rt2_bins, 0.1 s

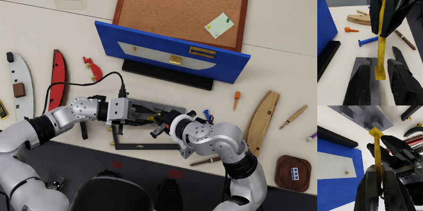R 270 -14 140, 33 62 -71, -80 59 14, 7. L 273 7 100, 14 -95 -28, -99 -12 -7, 19. Camera 82 -54 940, 26 5 -96, 20 -98 0

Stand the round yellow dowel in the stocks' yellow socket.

0 128 128 128 128 128 128 255 128 132 129 128 128 128 194
